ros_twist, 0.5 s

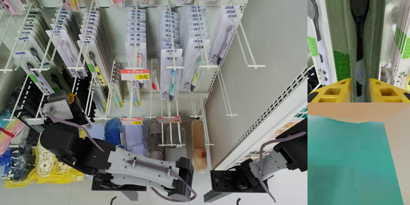R 270 -508 789, 83 -1 -56, -3 -100 -2, 94. L 176 358 822, 96 27 0, 27 -96 1, 18. Camera -151 80 1371, 49 2 -87, 1 -100 -2

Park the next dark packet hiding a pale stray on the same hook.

right_twist: {linear: {x: 0.000, y: 0.000, z: 0.000}, angular: {x: 0.00, y: 0.00, z: 0.00}}
right_gripper: {position: 0.094}
left_twist: {linear: {x: -0.019, y: 0.063, z: 0.002}, angular: {x: 0.18, y: -0.05, z: 0.18}}
left_gripper: {position: 0.000}
